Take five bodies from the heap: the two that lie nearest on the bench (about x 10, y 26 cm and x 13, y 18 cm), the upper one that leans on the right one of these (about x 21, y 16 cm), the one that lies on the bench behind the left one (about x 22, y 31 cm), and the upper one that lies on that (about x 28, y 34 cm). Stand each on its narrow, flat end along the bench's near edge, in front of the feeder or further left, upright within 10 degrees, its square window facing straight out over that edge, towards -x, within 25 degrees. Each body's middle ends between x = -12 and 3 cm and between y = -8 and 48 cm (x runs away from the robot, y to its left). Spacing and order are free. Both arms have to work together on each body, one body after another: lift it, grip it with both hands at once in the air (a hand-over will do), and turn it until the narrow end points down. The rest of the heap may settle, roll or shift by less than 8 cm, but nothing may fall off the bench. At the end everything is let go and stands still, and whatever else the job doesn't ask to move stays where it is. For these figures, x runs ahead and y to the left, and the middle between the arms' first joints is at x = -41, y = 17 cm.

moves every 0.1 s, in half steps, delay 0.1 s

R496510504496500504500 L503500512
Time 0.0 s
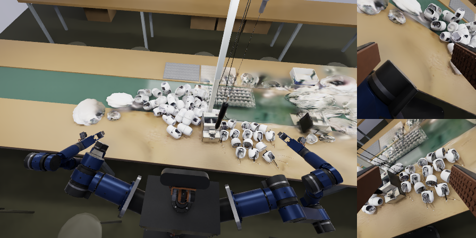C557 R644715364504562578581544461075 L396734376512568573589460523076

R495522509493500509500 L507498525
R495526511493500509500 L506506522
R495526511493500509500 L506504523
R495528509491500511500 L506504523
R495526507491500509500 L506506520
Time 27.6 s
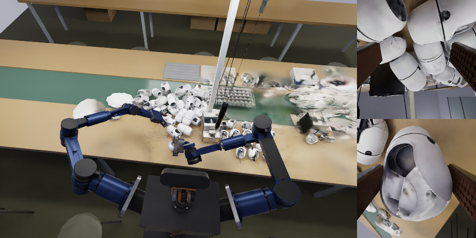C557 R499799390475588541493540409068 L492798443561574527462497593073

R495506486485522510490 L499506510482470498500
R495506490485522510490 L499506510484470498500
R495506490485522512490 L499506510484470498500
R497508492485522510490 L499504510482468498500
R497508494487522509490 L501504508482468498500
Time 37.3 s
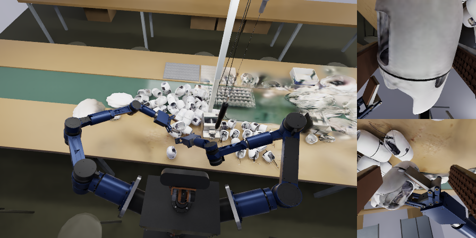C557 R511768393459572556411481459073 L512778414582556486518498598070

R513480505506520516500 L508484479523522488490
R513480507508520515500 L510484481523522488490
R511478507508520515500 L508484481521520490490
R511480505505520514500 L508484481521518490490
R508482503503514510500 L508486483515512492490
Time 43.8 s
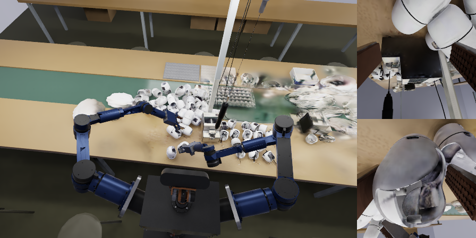C557 R517797387466585541414490450068 L519790430567573516484493598074

R499514490495492492490 L509510511499484506500
R499512492495490490490 L509508509501482506500
R499514490493488491490 L507508511501476506500
R499510492495492492490 L507506509503484506500
R499510494495492490490 L507506507500482504500
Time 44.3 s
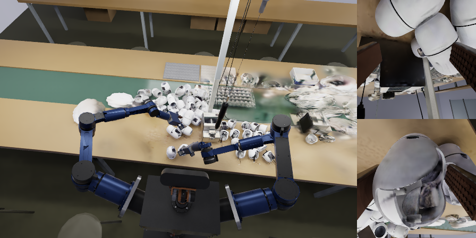C557 R517801384470590533418494443068 L520792434557577529464492593074

R497510494493488491490 L507506507500476504500
R498508496495490492490 L505506506503482506500
R500508496495490490490 L505504506502482504500
R500508496493490491490 L507504505500478502500
R498506498495492492490 L506504503502482504500
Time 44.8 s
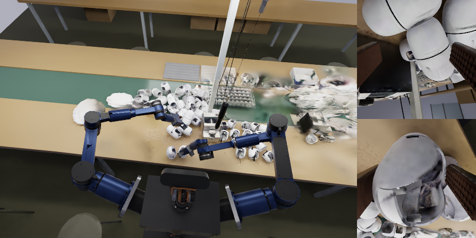C557 R517803382476594525424497435068 L521794437547579540446490583074

R498506496497492492490 L504502504502480504500
R498506496495492492490 L504502504502478502500
R498504498495494494490 L506502503502482500500
R498504500 L504502504502480500500
R498504498 L502502504504478500500
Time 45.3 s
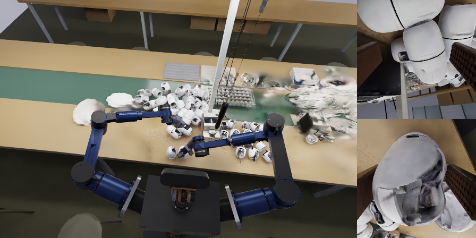C557 R517805381480596520428499430068 L522795438537579550430488571074

R500504498 L504502502504482500500
R500504498 L504502502502482500500
R500504498 L504502502502480500500
R500504500 L504502502504482498500
R500504500 L504504502504482498500
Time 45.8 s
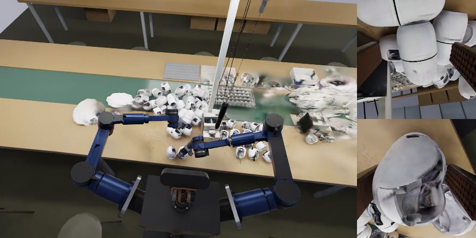C557 R516806381480596519429499430068 L522796439527577558418487555074

R500506498 L502504502504480498500
R498506498 L504502502504482496500
R498504498 L504502502502488498500
R500504500 L504502502502490498500
R500504500 L502502502502490498500
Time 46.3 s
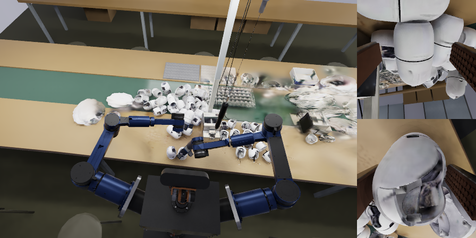C557 R516807380480596519429499430068 L523796440519574564409488541074

R500504500 L502502500500494500500
hold
hold
hold
hold
R500496498500500500514 L503510508502502498500
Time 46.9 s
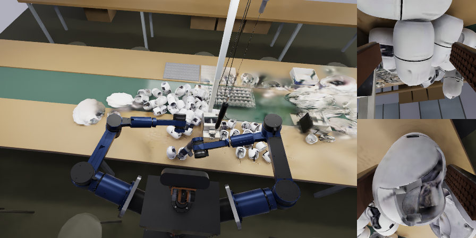C557 R516808381480596519429499430068 L523796440517574565408488537074

R502492498500500500508 L506518516502504496500
R502492498500500500506 L504522518500504496500
R502492500 L504522518500504498500
R502492500 L504522518500504498500
R502490498 L506520516502506498500
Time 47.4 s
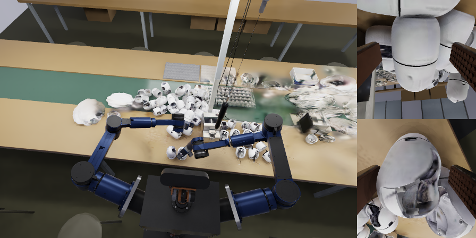C557 R516806380480596519429499429073 L525800444522573565409491540074

R502492498 L505518514
R502486498 L504520516
R504480498 L506520518
R504478498 L506520518
R506476497 L506520518
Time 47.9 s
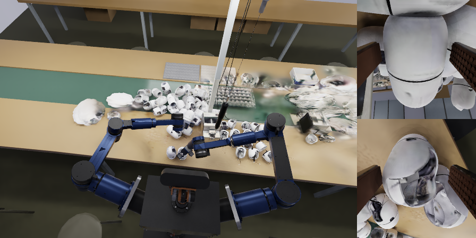C557 R517802379480596519429499429073 L527805449524572565410491542074

R504484498 L505514512
R502486498 L502506502500500498493
R504482496 L500502500500500498493
R504480498 L500500500500500500487
R504480498 L500500500500500500487
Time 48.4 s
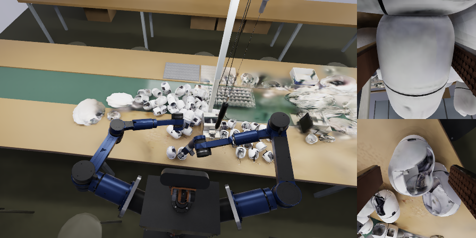C557 R518798378480596519429499429073 L528808451524572565410492543069

R504482498 L500500500500500500493
R506482497 L500500500500500500493
R505480506 L498490496500500500493
R502482516 L497478492
R502484518 L497474490
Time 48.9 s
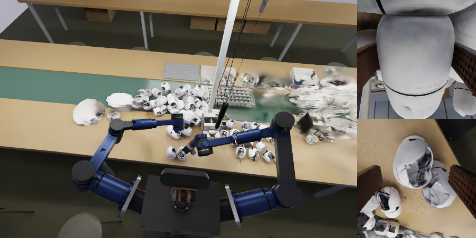C557 R519793378480596519429499430073 L527807450524572565410492543069

R502484518 L497474490
R502482516 L495474492
R502482516 L495472492
R502482518 L497472492
R501488514 L497480494
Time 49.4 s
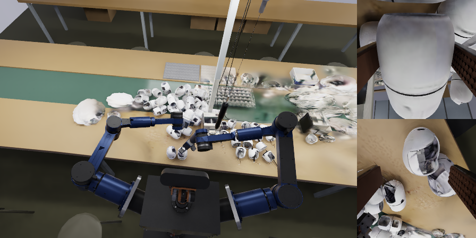C557 R519788382480596519429499430073 L526800447524572565410492543069

R501492510 L498486496
R501492508 L500488496
R500496504 L500492498
hold
hold
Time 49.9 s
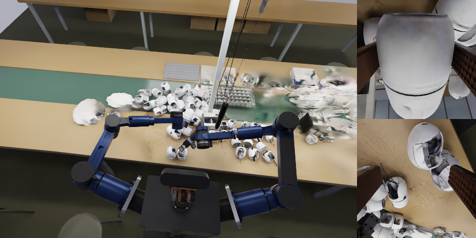C557 R519786384480596519429499430073 L526797446524572565410492543069

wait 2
L499496490497508506490
L500490478493518513490
L498486478493518513490
L498488478493522513490
L500488476491528515490
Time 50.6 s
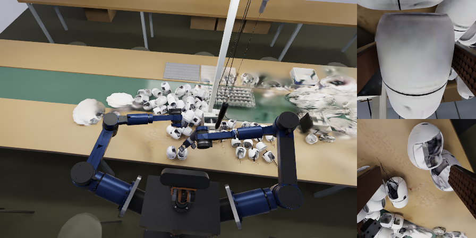C557 R519786384480596519429499430074 L525795441525577558417486554069

L496488478489530515490
L498486480489530511490
L498488478489530509490
L496488478489532507490
L498488478490534505490
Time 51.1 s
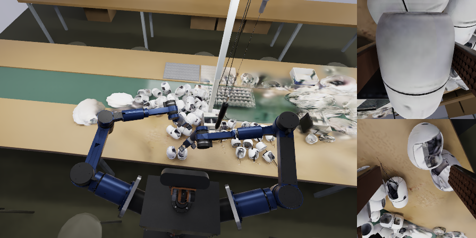C557 R519786384480596519429499430074 L525793434531586541441484579069

L498488480490534503490
L498488480490532501490
L496488480492532499490
R500496500 L496490478492534497490
R502494500502498500500 L496490480491532495490
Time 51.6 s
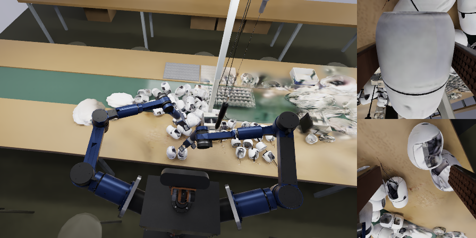C557 R519786384480596519429499430074 L525789427540589521472491595069

R506486499510490499500 L498490480493532493490
R510478497518482498500 L498490478493532493490
R512476497520480500500 L498490478495532490490
R512476499522480500500 L498490480497534486490
R510474499522478498500 L496490480496532484490
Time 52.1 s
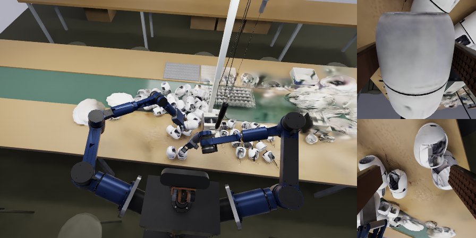C557 R522782384478593529439510422074 L525786421551586500505497600069

R510474497522478498500 L498490478496530484490
R510476499522480500500 L498490478498530484490
R512476499522478498500 L498488478500530482490
R512476499522478498500 L498488478502530478490
R510476499522480500500 L498488480502528478490
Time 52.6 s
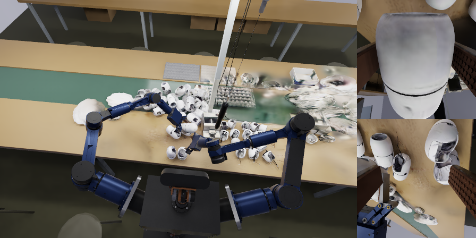C557 R524774384472586543457529414074 L525782414562576481536494593069

R508476499522480500500 L498488480504526478490
R508476499522478498500 L500488480506526475490
R510476503522478498500 L498488480506524475490
R508474503522480498500 L498486480507522473490
R509476505522480498500 L498486480509522473490
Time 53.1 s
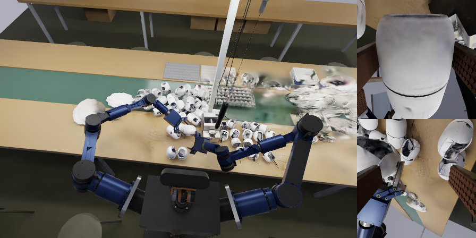C557 R526767384462575554476549416074 L525778408572561467555478580069

R507476505522478500500 L498486480511520473490
R507476507520480500500 L498484480513518471490
R507478511520480498500 L498484480513516471490
R505478514520480498500 L498484478514512477490
R505478514518484500500 L498484478512510481490
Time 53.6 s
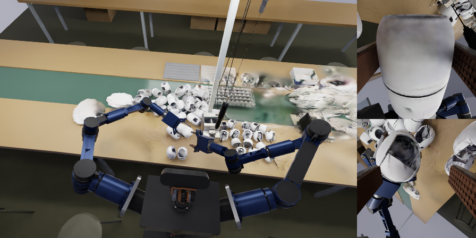C557 R527760386451563560494566425074 L525774403580545460559452565069

R503478514516486498500 L496484480510508481490
R503490508508492499500 L497492490505504489490
R502498504
hold
hold
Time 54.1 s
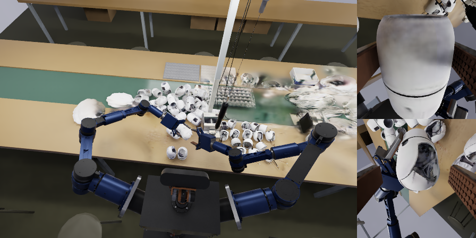C557 R527756388446558561501572431074 L524771399582539459557442558069

hold
R492506503499506494500
R485514508499512488500
R479514508499512488500
R481514510501512490500
R481516510501506494500
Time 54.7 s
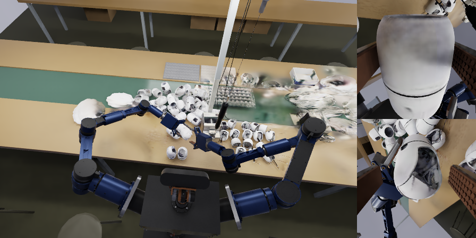C557 R526759391456562565500573431074 L524771399582539459557442558069

R481518512
R488518517
R490518517
R488518517
R488518517
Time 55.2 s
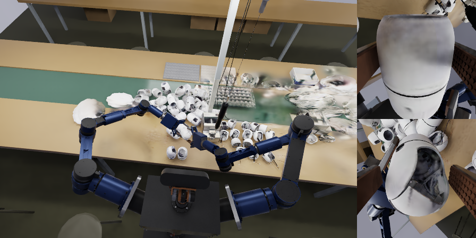C557 R522764395459563566500573431074 L524771399582539459557442558069

R493510509498500500493
R498504502498500500493
R500500500500500500487
R502500500500500500487
R500500500500500500493
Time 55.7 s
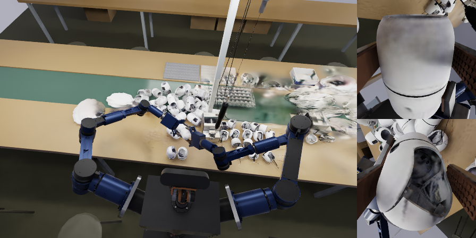C557 R521766397459563565500572430068 L524771399582539459557442558069

R500500500500500500493
R500500500500500500493
hold
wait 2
L500500500500500500514
L500500500500500500507
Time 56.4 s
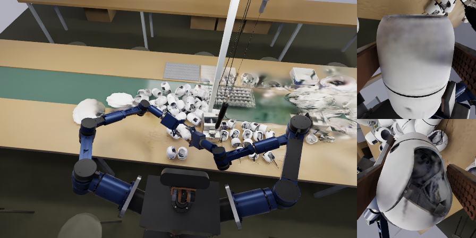C557 R521766397459563565500572430068 L524771399582539459557442558069

L500500500500500500506
hold
hold
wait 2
R510506497 L493502509
R518514494 L483502516
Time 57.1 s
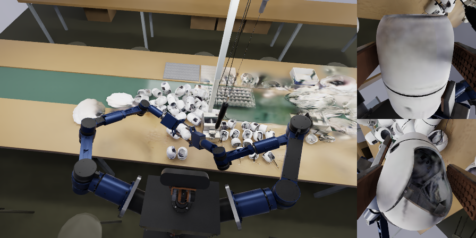C557 R521766397458563565500572430068 L524771400582539459557442558073

R522518494 L482502520
R519520492498502500490 L482504520
R517520492496504502490 L482506518500498502500
R515522490492508503490 L482508518503496506500
R515524490488510503490 L482512520503496510500
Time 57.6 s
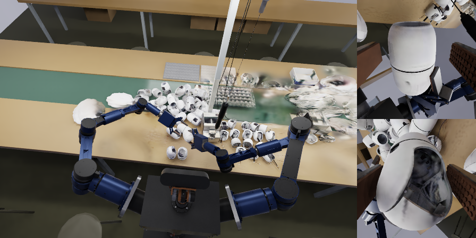C557 R525770395459564565498571429068 L519772404582540459557442559073

R509522489488510503490 L484514520503496512500
R509522489488512503490 L485516516505496512500
R507522489488510505490 L485516516505496510500
R507522489488510505490 L487516513503494510500
R509524489488510503490 L485518516505494512500
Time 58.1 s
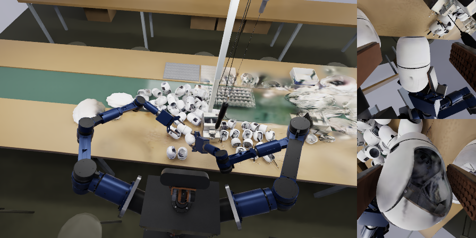C557 R528776392463570562488562423068 L514777409579549464560447560073

R509524487488510503490 L485520516505496512500
R509524489488510503490 L487518513503496512500
R507524489488510503490 L487518513503494512500
R509524489486510503490 L487518515505494512500
R509522489486510503490 L485520516505496512500
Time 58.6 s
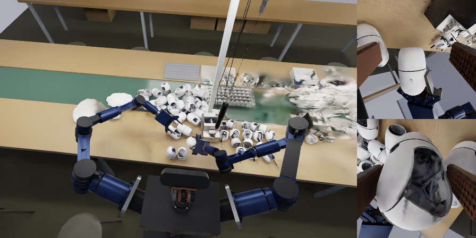C557 R531783389467576556479552417068 L511782413575559471563451561073

R507522491488510505490 L485518514503496512500
R507522491490510505490 L487518513503496512500
R511524489488512503490 L487518515505496512500
R509524487488510503490 L487518515505494512500
R507522489488510503490 L487518513505494512500
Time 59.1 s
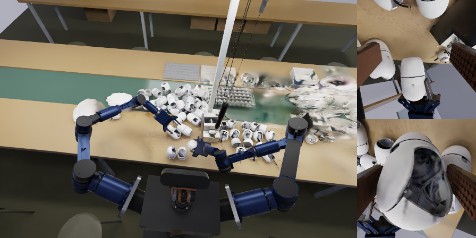C557 R533789386469580551469542415068 L507788417569569476565456562073

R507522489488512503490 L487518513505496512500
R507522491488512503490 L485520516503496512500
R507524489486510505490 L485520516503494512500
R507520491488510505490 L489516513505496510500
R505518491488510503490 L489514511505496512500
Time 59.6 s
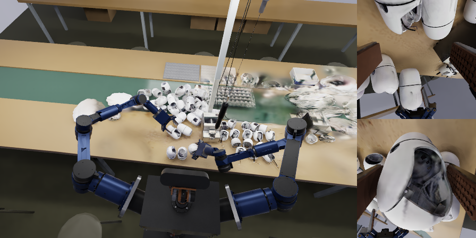C557 R534795383470585544459530414068 L503793421561577483567461564073

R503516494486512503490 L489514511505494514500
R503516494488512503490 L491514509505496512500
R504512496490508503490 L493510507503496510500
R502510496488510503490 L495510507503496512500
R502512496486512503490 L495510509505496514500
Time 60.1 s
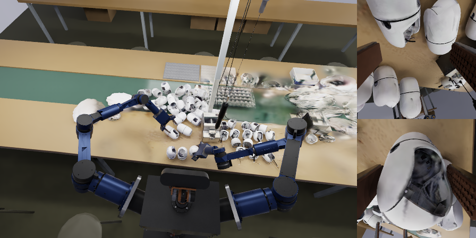C557 R536800381472589537449519416068 L500797424553584489568467566073

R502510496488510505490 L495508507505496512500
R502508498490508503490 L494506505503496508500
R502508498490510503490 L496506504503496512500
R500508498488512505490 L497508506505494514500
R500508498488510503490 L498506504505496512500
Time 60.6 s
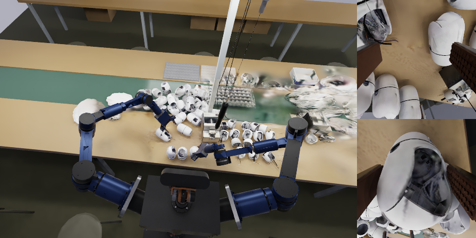C557 R536803380472591529441508420068 L498799425543590494568472568073

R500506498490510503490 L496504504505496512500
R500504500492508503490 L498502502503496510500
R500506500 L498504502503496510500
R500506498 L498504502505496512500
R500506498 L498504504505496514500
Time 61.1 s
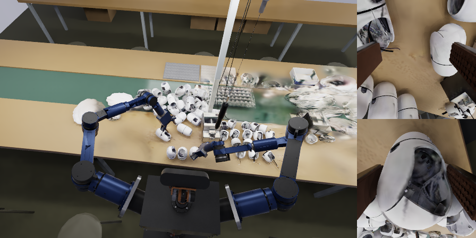C557 R536804380472593525436501424068 L497801426533594500568477570073

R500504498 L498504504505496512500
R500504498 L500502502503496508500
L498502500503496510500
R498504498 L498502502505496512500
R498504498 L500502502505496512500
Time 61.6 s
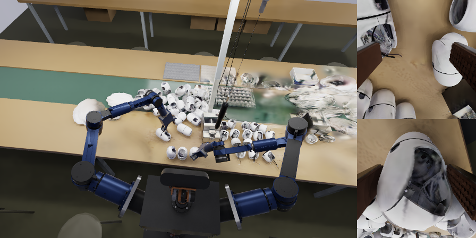C557 R537805379472593525435501424068 L496802427523597505567481572073

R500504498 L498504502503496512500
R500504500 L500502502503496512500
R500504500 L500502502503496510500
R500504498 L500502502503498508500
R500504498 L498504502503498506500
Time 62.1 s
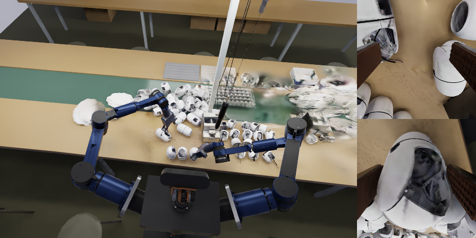C557 R536806379472593525435501424068 L496803428512599508565486574073

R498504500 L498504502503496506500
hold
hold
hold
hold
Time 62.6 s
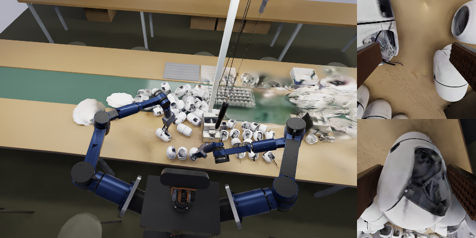C557 R536807379472593525435501424068 L495803428508599510565487575073

L490498499
L478498496498500502500
L472500497
L471500495498498502500
L473498495498496502500
L476498496
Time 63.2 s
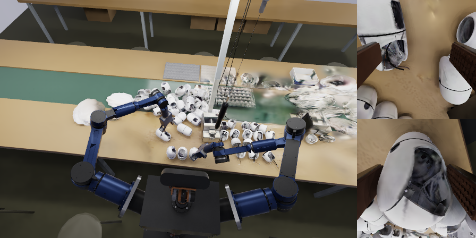C557 R536807379472593525435501424068 L490802428507599509564488576073

L478500498498498500500
L480500498
L482500498498498502500
L488500499
L492500499498498500500
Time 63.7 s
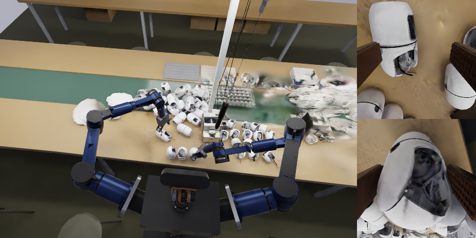C557 R536807379472593525435501424068 L484802427506600508563490577073

L488500497496498502500
L488500497496496502500
L490500497496496502500
L490498499
L492500499498498502500
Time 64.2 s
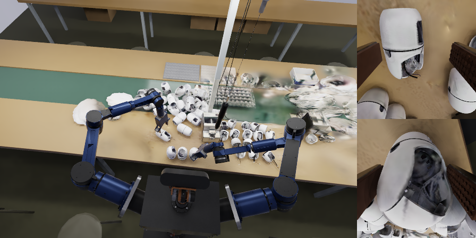C557 R536807379472593525435501424068 L481802426504600505561494579073

L492500497
L492500499498498500500
L492500501496498500500
L494500499498498502500
L494500499
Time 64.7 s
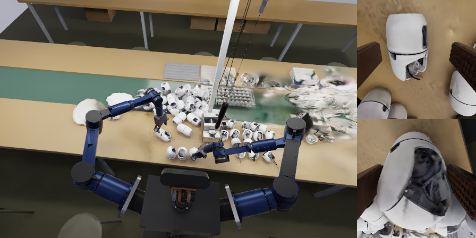C557 R536807379472593525435501424068 L479802426503600503559496580073

L496500498498498500500
L496500500
L496500500
L496500498498498502500
L494500499
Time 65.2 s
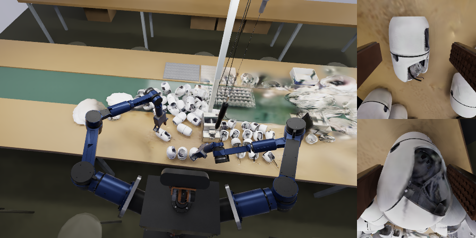C557 R536807379472593525435501424068 L478802425502600502559498581073

L496500500
L496500498498498500500
L496500498
L496500500
L496500498498500502500
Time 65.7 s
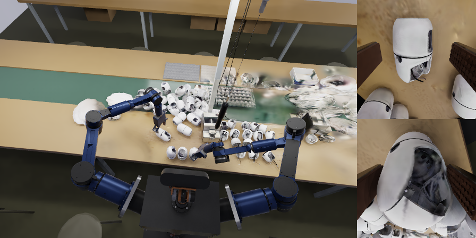C557 R536807379472593525435501424068 L477802425501600500558499582073

hold
hold
hold
hold
R502496498498500500514 L498512500
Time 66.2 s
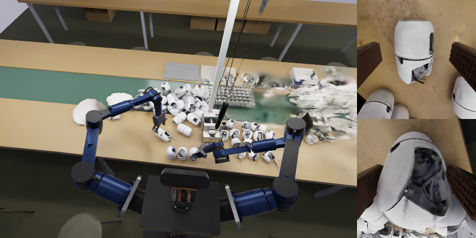C557 R536807379472593525435501424068 L476802425500600500557500582073

R502494498498500500508 L498524500
R502494500500500500506 L500528496
R502494498 L500528496
R502494498 L500528496
R502494500 L498524496498502500500
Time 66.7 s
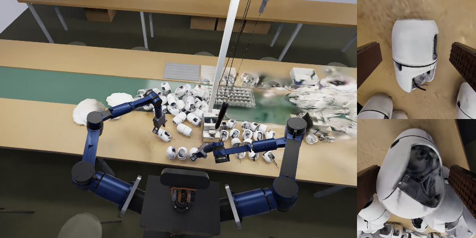C557 R536806378472593524435500424073 L476808424500600499557500582073

R504488498 L500526498
R506482495 L500528500
R506480495 L500528498
R506480495 L500528498
R508480495 L500528498
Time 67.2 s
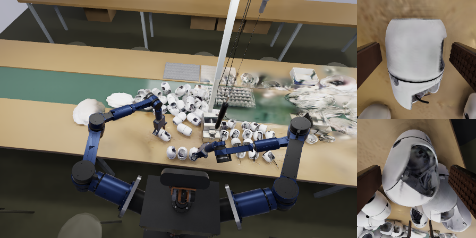C557 R537802377471593524435500424073 L476815424501600499558501582073

R506482497 L500524500
R504482498 L500512500500500500493
R506482495 L500502498500500500493
R506482495 L500500498500500500487
R506482497 L500500500500500500487
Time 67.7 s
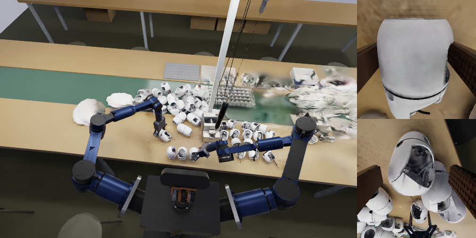C557 R538797376471593524435500424073 L476819424501600499558501582069

R506482497 L500500500500500500493
R506482495 L500500500500500500493
R508482503 L500488500500500500493
R511482509 L500476500
R513482511 L500474500
